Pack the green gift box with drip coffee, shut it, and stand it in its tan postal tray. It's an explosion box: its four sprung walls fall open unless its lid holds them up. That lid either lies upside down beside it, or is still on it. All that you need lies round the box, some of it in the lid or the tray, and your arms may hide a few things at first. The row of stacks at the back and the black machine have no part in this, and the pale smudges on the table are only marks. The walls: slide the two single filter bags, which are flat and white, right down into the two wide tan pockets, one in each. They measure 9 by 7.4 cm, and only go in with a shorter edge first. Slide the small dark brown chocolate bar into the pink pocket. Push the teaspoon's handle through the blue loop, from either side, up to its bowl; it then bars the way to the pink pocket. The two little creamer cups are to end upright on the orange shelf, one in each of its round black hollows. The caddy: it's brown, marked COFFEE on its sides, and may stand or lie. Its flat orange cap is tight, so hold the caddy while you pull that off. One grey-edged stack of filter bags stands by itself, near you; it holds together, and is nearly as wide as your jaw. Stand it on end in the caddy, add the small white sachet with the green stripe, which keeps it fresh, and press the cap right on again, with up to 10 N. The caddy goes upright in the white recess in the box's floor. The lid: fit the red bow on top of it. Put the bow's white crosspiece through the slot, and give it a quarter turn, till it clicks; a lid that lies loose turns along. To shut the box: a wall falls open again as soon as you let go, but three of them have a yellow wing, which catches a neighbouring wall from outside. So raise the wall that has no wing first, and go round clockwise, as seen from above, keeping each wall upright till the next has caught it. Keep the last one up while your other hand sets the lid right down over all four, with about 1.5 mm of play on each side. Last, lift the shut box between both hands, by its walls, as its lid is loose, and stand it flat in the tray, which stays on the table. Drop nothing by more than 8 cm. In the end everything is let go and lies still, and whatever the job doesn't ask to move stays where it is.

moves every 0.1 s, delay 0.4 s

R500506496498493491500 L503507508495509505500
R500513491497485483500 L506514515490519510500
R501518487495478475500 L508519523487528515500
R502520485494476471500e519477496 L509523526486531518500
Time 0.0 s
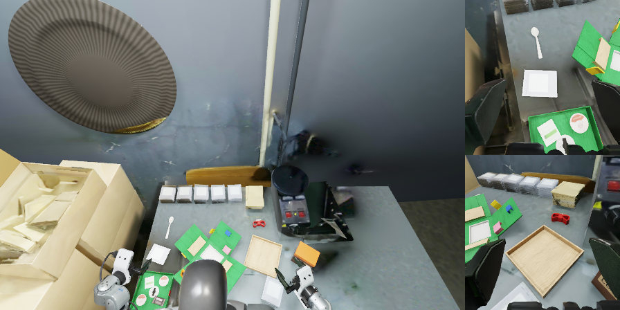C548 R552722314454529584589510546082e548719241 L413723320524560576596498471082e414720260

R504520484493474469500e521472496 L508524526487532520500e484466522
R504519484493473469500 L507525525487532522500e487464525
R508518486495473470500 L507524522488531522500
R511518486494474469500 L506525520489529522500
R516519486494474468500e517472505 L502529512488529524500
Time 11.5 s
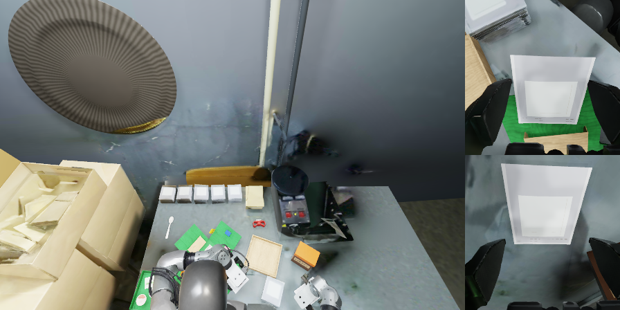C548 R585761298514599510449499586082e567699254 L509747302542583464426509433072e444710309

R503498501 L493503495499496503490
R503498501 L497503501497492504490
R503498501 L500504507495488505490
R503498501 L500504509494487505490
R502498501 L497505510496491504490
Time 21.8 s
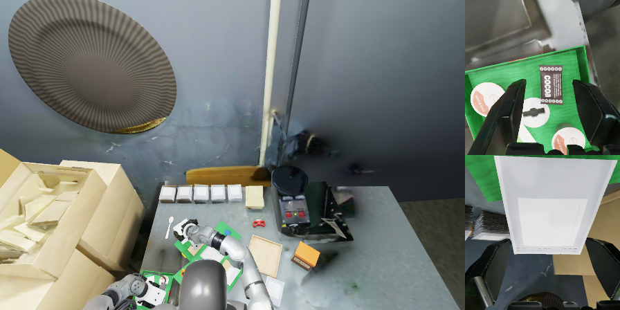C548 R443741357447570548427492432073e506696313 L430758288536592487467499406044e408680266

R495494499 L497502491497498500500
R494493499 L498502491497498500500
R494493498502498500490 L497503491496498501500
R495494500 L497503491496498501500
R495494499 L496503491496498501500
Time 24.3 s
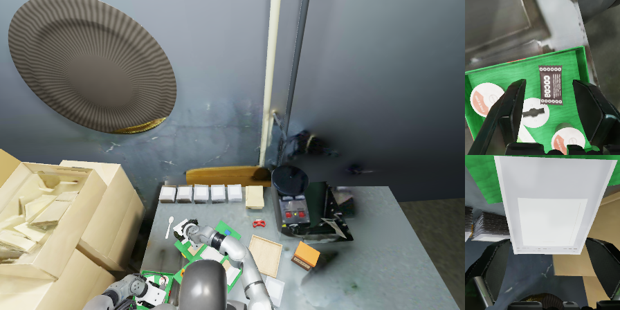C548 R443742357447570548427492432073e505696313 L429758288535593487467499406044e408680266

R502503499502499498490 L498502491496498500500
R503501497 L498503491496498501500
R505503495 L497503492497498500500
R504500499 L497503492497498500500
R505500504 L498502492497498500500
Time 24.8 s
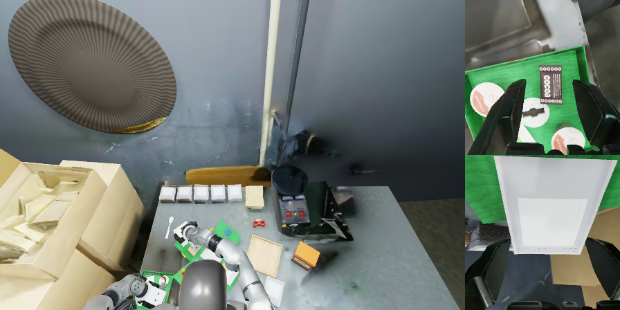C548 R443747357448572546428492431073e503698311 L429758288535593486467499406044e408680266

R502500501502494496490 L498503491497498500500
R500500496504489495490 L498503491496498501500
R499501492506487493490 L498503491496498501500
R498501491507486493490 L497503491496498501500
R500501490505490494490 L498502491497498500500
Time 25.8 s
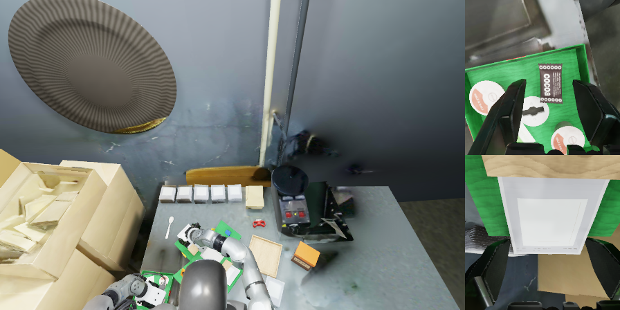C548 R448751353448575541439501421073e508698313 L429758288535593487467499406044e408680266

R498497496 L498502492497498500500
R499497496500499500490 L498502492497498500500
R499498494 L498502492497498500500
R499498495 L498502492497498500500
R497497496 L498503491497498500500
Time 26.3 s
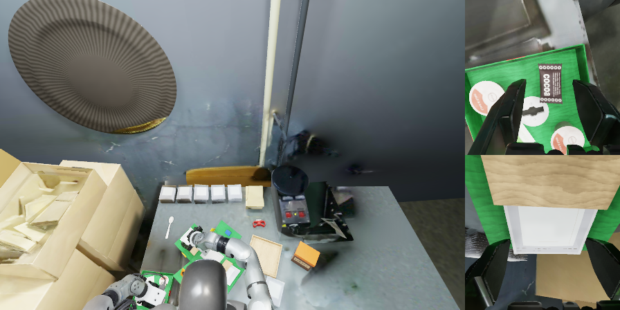C548 R450753351450576541439503421073e512699314 L429758288535593487467499406044e408680266

R496496498 L498503491496498501500
R496496498 L497503491496498501500
R496496498 L497503491496498501500
R496496498 L498502491497498500500
R496496498 L498502491497498500500
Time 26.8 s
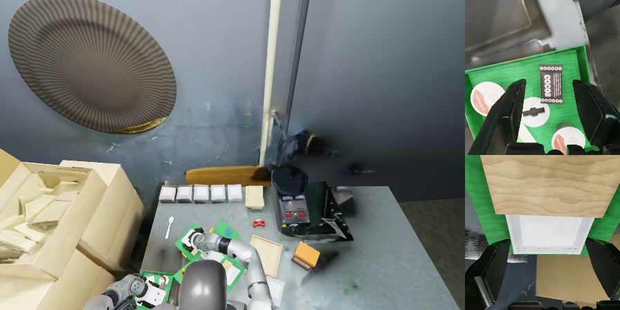C548 R451754350450576541439502421073e513700314 L430758288536593487467500406044e408680266

R496496499 L498502491496499500500
R496496499 L497502491496498501500
R496496499 L497503491496498501500
R496496499 L497503492497498501500
R496496499 L497502492497498500500
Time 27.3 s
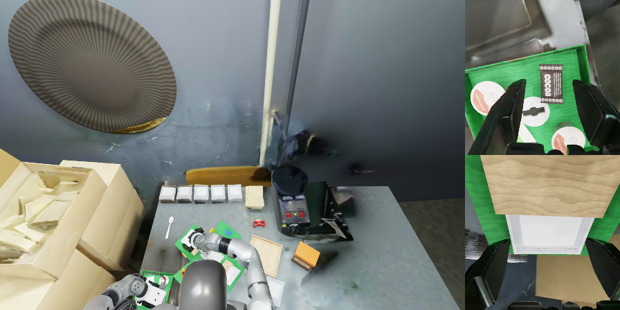C548 R451754349450576541439502421073e513700314 L429758288535593487467499406044e408680266

R496496499 L498502492497498500500
R496496499 L498502491496498500500
R496496500 L498503491496498501500
R497497500 L497503492497498501500
R498497500 L497503492497498501500
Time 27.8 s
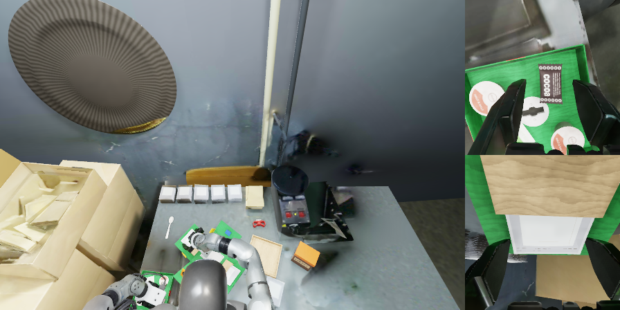C548 R451754349450576540439502421073e513700314 L430758288536592486467499406044e408680266

R498497500 L498502492497498500500
R498498500 L498502492497498500500
R498498501 L498502491496498500500
R498498501 L497502491496498500500
R498498501 L498502491497498500500
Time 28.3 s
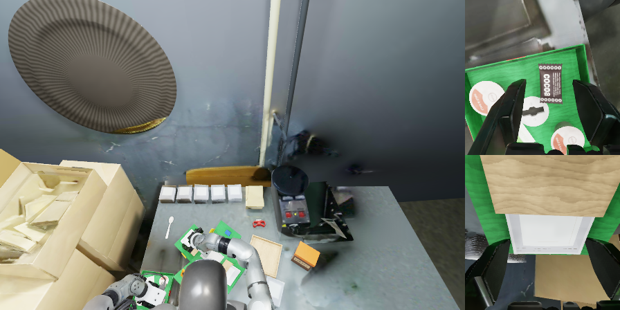C548 R451753349450576540440502420073e513700314 L429758288535593487467499406044e408680266

R498498501 L498502492497498500500
R498497501 L498503491496498501500
R499497501 L497503491496498501500
R499498501 L497503491496498501500
R499498501 L498502492497498500500
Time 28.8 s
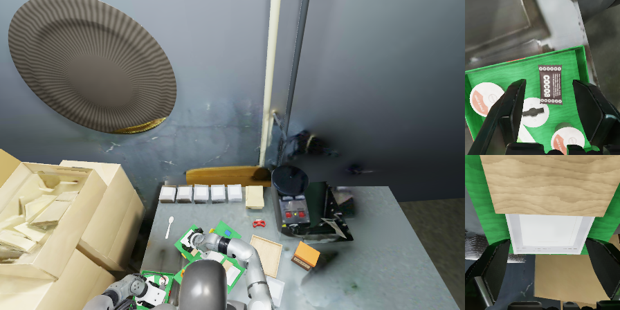C548 R451753349450577540440502420073e513700314 L430758288536592487467499406044e408680266

R499498501 L498502492497498500500
R499498501 L500507491497498500500
R499498501 L501511490496498500500
R499498501 L501514488496498500500
R499498501 L501514488496497500500
R499498501 L499511488496497500500
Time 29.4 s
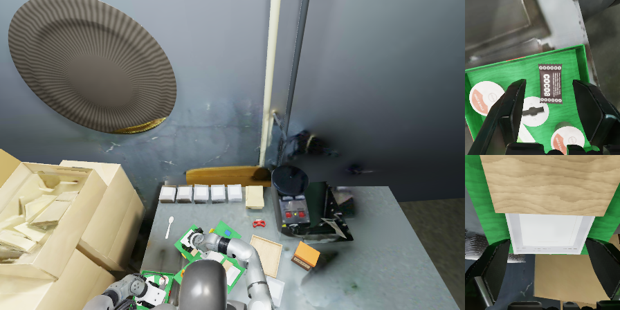C548 R451753349449577540440502420073e513699314 L430758288536592487467500406044e408680266

R499498501 L498507489496498501500
L496504490496498501500
L497506490496498501500
L497508490496498501500
L498510490496498501500
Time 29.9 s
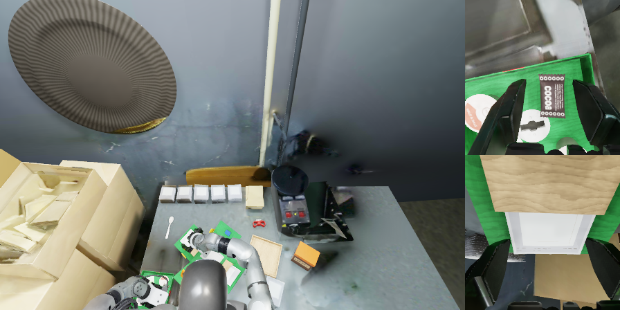C548 R450753349449576540440502420073e513699314 L431762288537592487467499405044e407683268

L496510490496498501500
L496510489496498501500
L496510489496498501500
L497508489496499501500
L497506490496499501500
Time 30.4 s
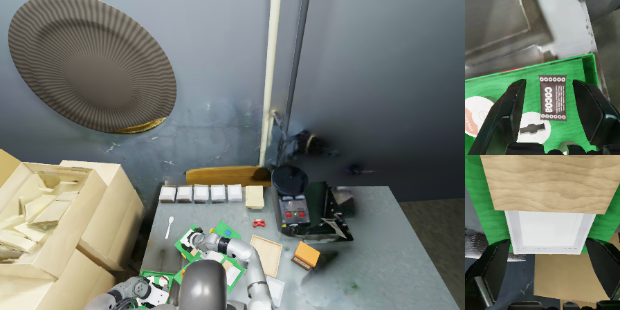C548 R450753349449576540440502420073e513699314 L432764288537592486467499405044e407684268

L498505489496499500500
L498505489496499500460
L498505489496498501460
L498505490496498501470
L498505490497498501476
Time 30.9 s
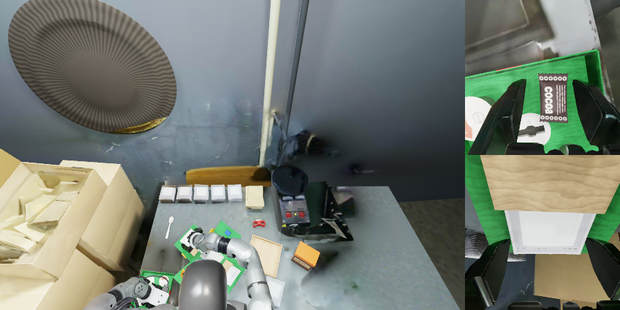C548 R450753349449576540440502420073e513699314 L431765288537592486467499405044e407685269

L496505491497497502476
L497505491497497501476
L497505491497497501490
L497505491497497501490
L498505490496498501490
L497505490496498501490
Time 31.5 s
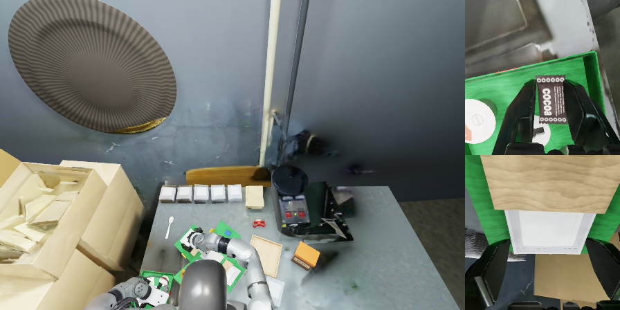C548 R450753349449576540440502420073e513699314 L431765287537592486466499406024e407685269

L497505490496498501490
L498505490497498501490
L498505490497498501490
L498505491497498501490
L497505491496497501490
L496505491496497501490
L497505490496497501490
L498505490496498501490
L498505490496498501490
R500500500500500499514 L497505490496498501490
R500500500500500499510 L497505490496498501490
R501501500500500499509 L498505490496498501490
R502502499 L498505490496498501490
R502502499 L498505490496498501490
R502502499 L498505490496497501490
R502502499 L498505490496497501490
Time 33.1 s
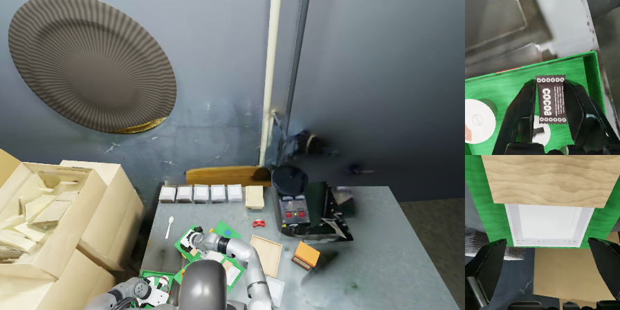C548 R450752349449576541440503420081e512699314 L431765287537592486466499406024e407685269

R502502500 L497491491497497501490
R502502500 L497476492497497501490
R509492495499501500500 L503471497498499498490
R517482490498502500500 L511476502500500495490
R519480488492506503500 L516477509502501493490
R516484487486509505500 L518473513504501492490
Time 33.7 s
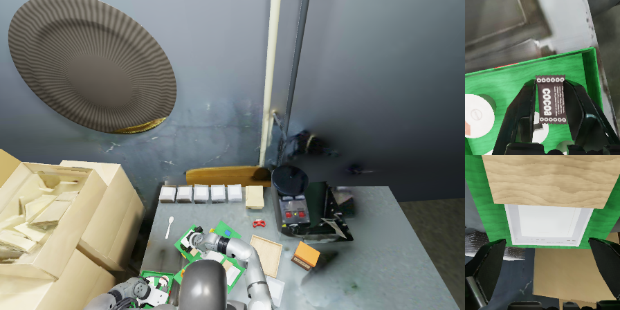C548 R450752349449576541440503420081e514698315 L429762287535593487468498405024e407683268

R521485490479515509500 L528466523509499488490
R527484492475519511500 L536461530512497486490
R530481493472522513500 L544463536513493484490
R530480492471522515500 L546468537513489484490
R532480493469524517500 L549475539512485483490
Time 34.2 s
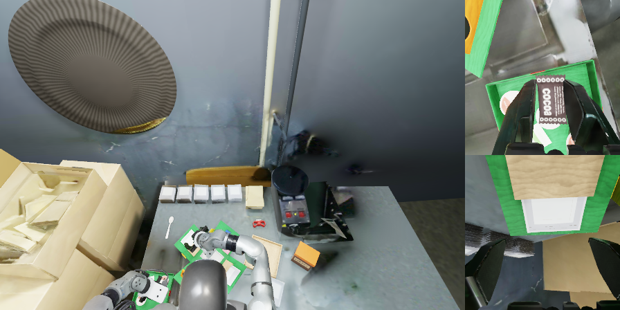C548 R459745347451578538431491428081e524696316 L437749294544590493465510407024e409678265

R533480494468524519500 L552481540511483483490
R533480496468525521500 L554489542509479483490
R534480497469525521500 L553495542507477484490
R534482498469524522500 L552502543503475486490
R534483499469524522500 L550507544500474487490
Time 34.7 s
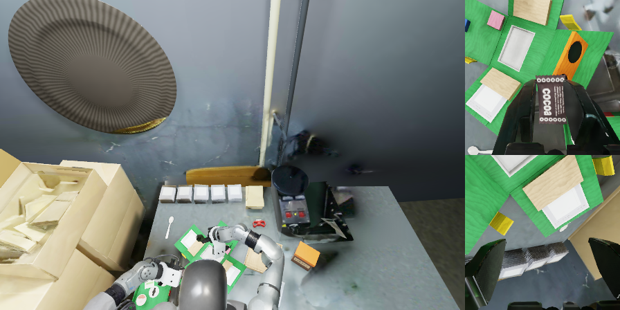C548 R475737346445580524417452470081e539697312 L459734312565574520484539409024e409681269

R535485500468524523500 L548515544495474489490e534561558
R536485501468524523500 L544521545491474490490e547559548
R537486502468524523500 L538525544487477492490
R539486503468525522500 L533528543484479495490
R541488503468525522500 L525527533484485497490
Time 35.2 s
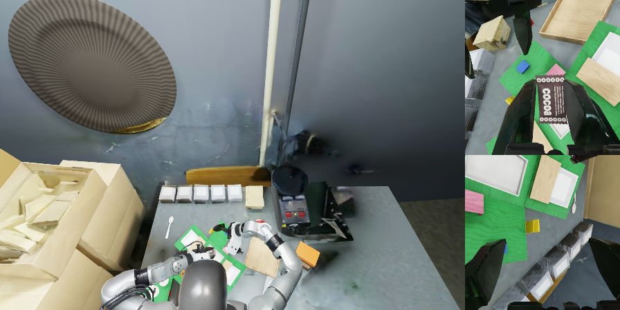C548 R492732345430570514436429529081e552697304 L489732330572552546524544413024e415699289

R542489503469525522500e514506480 L518523525486489498490
R543490503469526521500 L509522517490493499490
R544489502469526520500 L508521510492496499490
R543490501470525518500 L504514505496498499490
R541493499471523517500 L502509501
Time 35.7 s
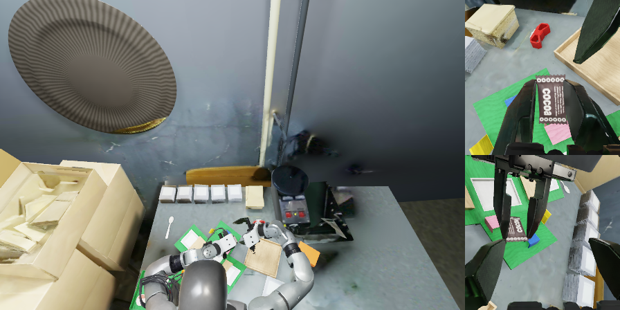C548 R509729345416552514478442579081e560697296 L506742345564556552549523416024e435715303

R537494498475521514500 L501504499
R534495497478519512500 L501503497
R525502497485514509500 L502503497
R516509497490510506500 L502502497
R510508499495506503500 L502503497
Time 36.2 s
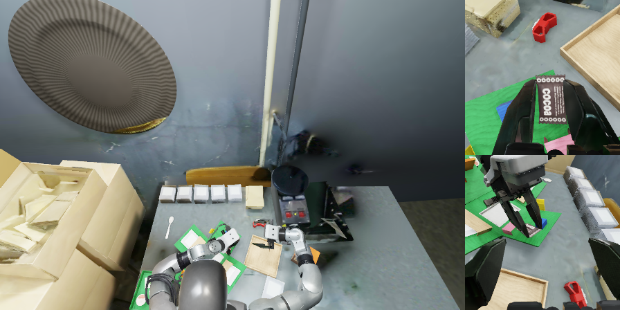C548 R527726345411538526520482596081e564697289 L508747348563558552553517417024e440716304

R507505499497503501500 L502502497
R505503499 L501502497
R504502499 L502502497
R504501499 L502502497
R504501499 L502502497
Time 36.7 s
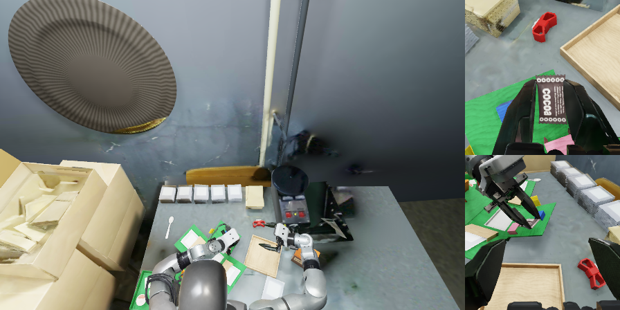C548 R533727344412535531533497594081e566696286 L508747348563558551553517417024e440716304

R504501499 L502502496
R503501500 L502502497
R504501500 L501502497
R504501499 L501502497
R504502499 L501502497
R503501499 L501502497
R504502499 L501503497
R504501499 L501502498
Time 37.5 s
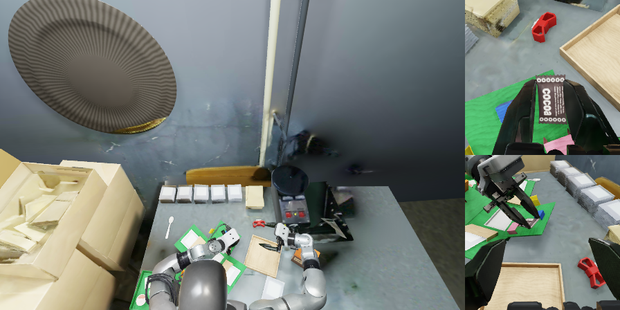C548 R533728344412535531533498595081e565697286 L508747348563558551553517417024e440716304

R504501499
R504501499
R504501499
R504501499 L497505501500499500490
R504501499 L493510502499498500490
R504501499 L493509502
R504501499 L495504502
R504501499 L499506502
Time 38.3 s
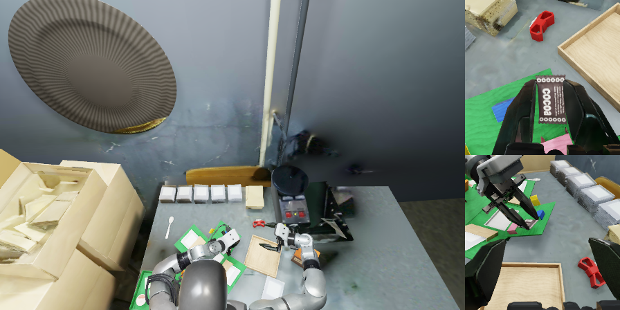C548 R533728344412535531533498595081e565697286 L508748347563559551552516416024e440717304

R504501499 L499512502
R504501499 L498512500
R504502499 L497508497500500501490
R503502499 L496505495500500502490
R502501500 L495505494
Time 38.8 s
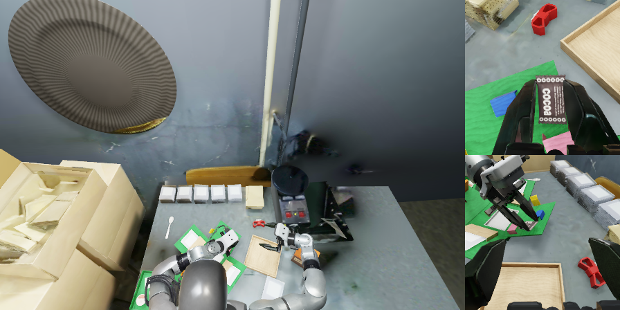C548 R533727344412535531533498594081e565697286 L507752348562559551554515417024e439718303

L500504493
L505503491
L502502495497494499490
L499502497494489496490
L496502498492485493490
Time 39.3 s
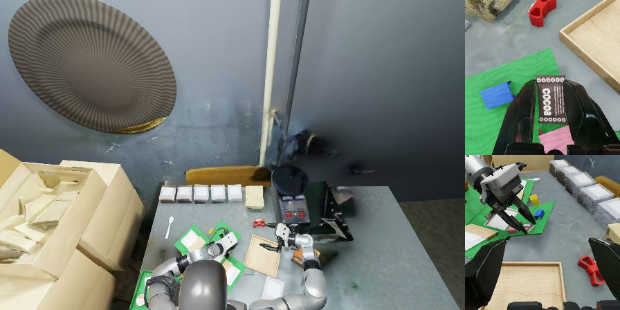C548 R533728344412535532533499594081e566697286 L506754346562560552554516417024e439720302

L495503499491484493490
L495503499492485493490
L495503499492485493490
L494503496494490495490
L495504494496496498490e500508491
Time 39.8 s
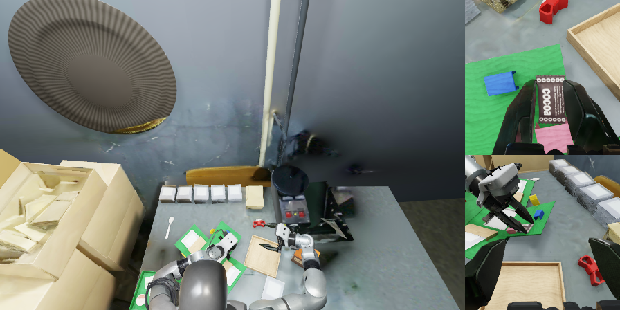C548 R534728344412535532534499594081e566697286 L505754346555559559568510428024e440723299

L496504493e498506492
L496503495
L496503494499501501490
L496503494
L497502495498500501490
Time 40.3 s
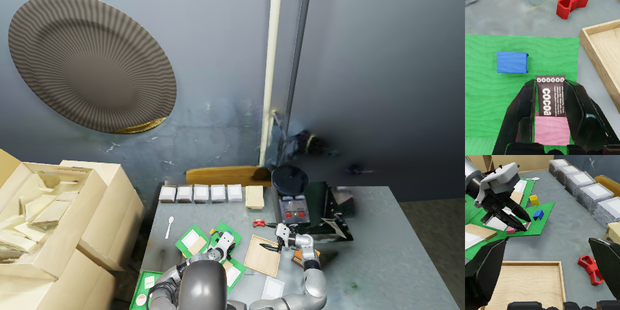C548 R534728344412535532534499594081e566697286 L502756345550560562578500438024e440726296

L498501497
L499501498
hold
hold
L499501499500501500514
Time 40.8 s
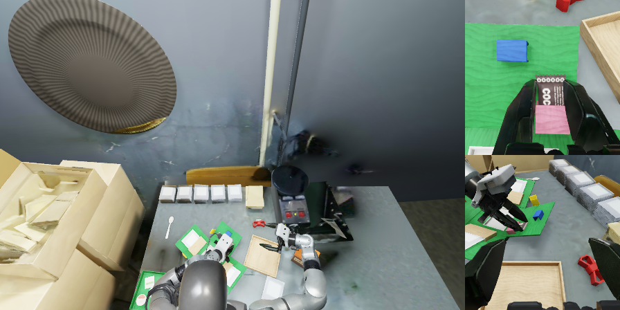C548 R534728344412535532534499594081e566697286 L501756344549562561578500437024e439727294

L499501499500500500509
L500500499500500500507
hold
hold
hold
hold
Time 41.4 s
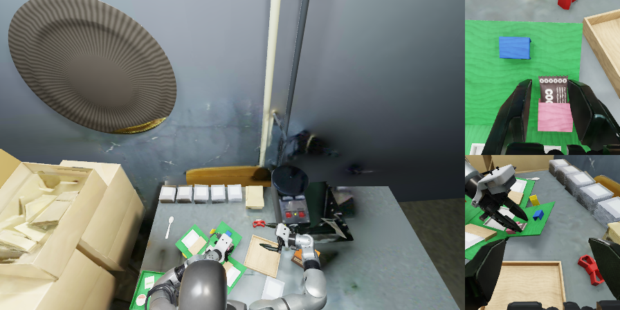C548 R534728344412535532534499594081e566697286 L500757344549562561578501437033e438727294

hold
L493492492499500500507
L486484485499500500507
L478482493498500501500
L475484505498500503500
L464483517497497504500
L457480522496495504500
L447479525494492504500
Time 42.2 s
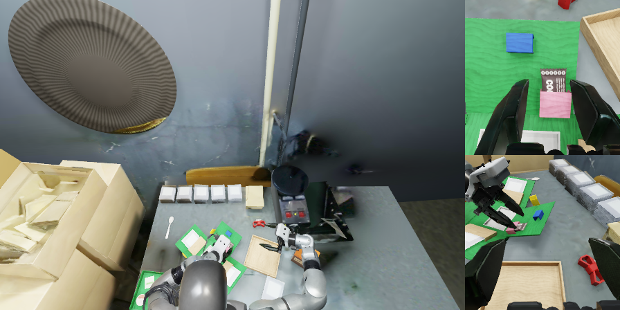C548 R534728344412535532534499594081e566697285 L496753341549562561578500437039e435726294

L442479526492489503500
L435482527492485501500
L432484527492482499500e486481501
L429490526494479497500e488487497
L427494526496477497500
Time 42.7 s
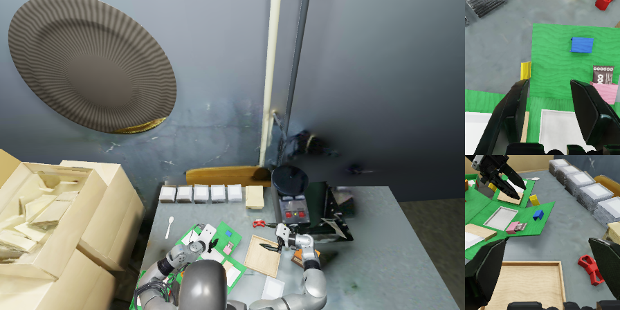C548 R534728344412535532534499594081e566697285 L476745351538570561583504445039e427717296

L424504526502477498500
L427513526505478498500
L435520525511482500500
L441526522513485501500
L453526517513491503500
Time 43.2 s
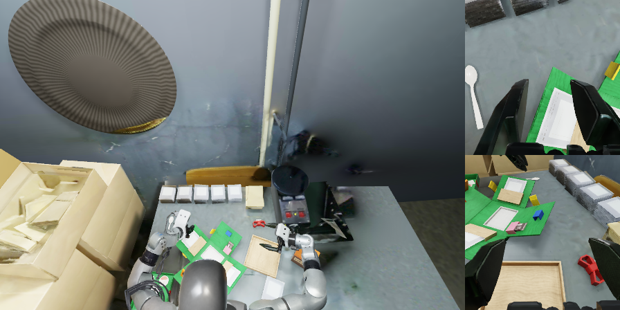C548 R534728344412535532534499594081e566697285 L446743362521575563596497471039e421712295

L463522515513494503500
L476521514509497503500
L484521512506498503500
L488513508502499503500
L490503504502499503500
